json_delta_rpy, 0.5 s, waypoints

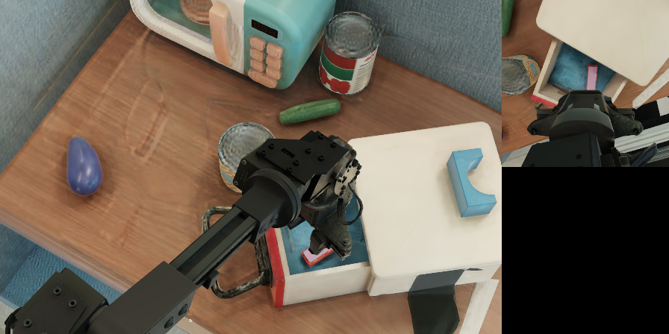R 277 -22 103, -1 0 -100, -35 -94 1, 25. Camera 4 -131 853, 36 23 -90, 54 -84 0

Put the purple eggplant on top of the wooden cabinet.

{"arm": {"position": {"x": -12.7, "y": 72.9, "z": 28.1}, "rotation": {"roll": 0.1, "pitch": -0.6, "yaw": 19.9}, "grip": 1.00}}
